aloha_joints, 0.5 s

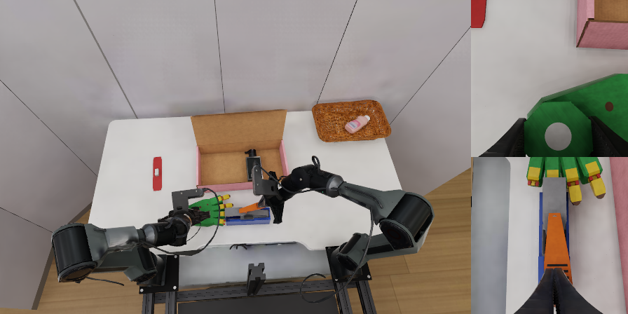R joints 41 82 -44 29 40 -67, 165 -55 160, -1 48 -88, 100 1 -1, 0. L joints -66 73 -18 47 41 -109, 166 198 108, 50 5 -86, 11 -99 0, 46. Camera -147 23 1051, 48 0 -88, -4 -100 -2
[-1.147, 1.270, -0.318, 0.817, 0.714, -1.897, 0.46, 0.723, 1.432, -0.766, 0.513, 0.705, -1.166, 0.00]

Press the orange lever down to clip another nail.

[-1.149, 1.272, -0.318, 0.816, 0.715, -1.903, 0.01, 0.663, 1.507, -0.603, 0.749, 0.524, -1.482, 0.00]
